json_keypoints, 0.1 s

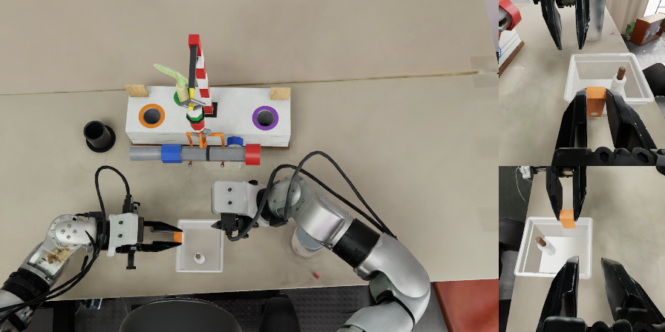R 246 3 75, -6 75 -66, 100 2 -6, 22. L 214 74 56, 4 -94 -35, -100 -3 -2, 18. Camera 79 -54 924, 29 0 -96, 1 -100 0
{"right": {"points": [253.1, -87.0, 154.7, 225.0, 2.3, 76.8, 266.7, 3.3, 74.1]}, "left": {"points": [209.5, 186.8, 97.3, 195.3, 73.7, 55.4, 232.8, 74.9, 56.3]}}

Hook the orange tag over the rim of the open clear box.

{"right": {"points": [252.9, -87.0, 154.5, 224.7, 2.3, 76.6, 266.6, 3.3, 73.9]}, "left": {"points": [208.2, 186.8, 96.0, 202.0, 74.7, 52.5, 222.0, 75.2, 52.8]}}
